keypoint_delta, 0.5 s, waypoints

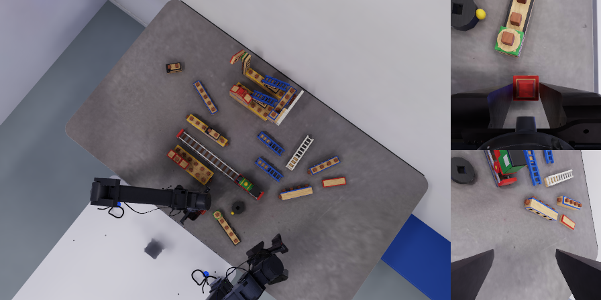R 154 1343 -150, 34 76 55, 69 -60 40, 76. L -105 1487 -45, 27 94 -21, -63 0 -78, 31. Camera 1526, -1 99 13, 100 1 0

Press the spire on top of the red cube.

R500500500503497502497502498 L455403577534497526498494476
